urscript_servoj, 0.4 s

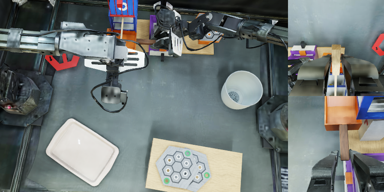R joints -34 17 14 -113 -32 91, 215 28 115, -6 77 -63, 100 7 -1, 15. L joints 3 -1 4 16 87 88, 83 119 220, 27 3 -96, -6 100 1, 13. Camera -225 24 916, 29 2 -96, 10 -99 1
servoj([-0.6018, 0.2935, 0.2483, -1.9769, -0.5588, 1.5873]) # right
rq_move(196) # right
servoj([0.0513, -0.0123, 0.0711, 0.2723, 1.5147, 1.5326]) # left
rq_move(203) # left

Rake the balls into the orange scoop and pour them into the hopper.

rq_move(255) # right
servoj([0.1019, -0.0185, 0.0709, 0.2741, 1.4994, 1.5799]) # left
rq_move(255) # left
